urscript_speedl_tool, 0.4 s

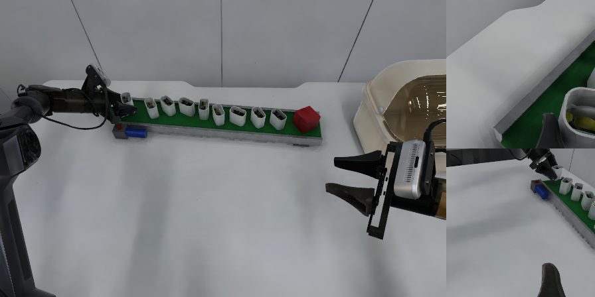R 194 421 243, -84 32 44, 44 -8 89, 46. L -277 606 588, 68 55 48, 60 -5 -80, 48. Camera 677, 0 82 58, 100 0 0

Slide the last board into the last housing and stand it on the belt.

speedl(in_tool([0.000, 0.000, 0.000, 0.00, 0.00, 0.00]), a=5) # right
rq_move(136) # right
speedl(in_tool([-0.030, 0.006, 0.023, 0.01, -0.01, -0.01]), a=5) # left
rq_move(247) # left
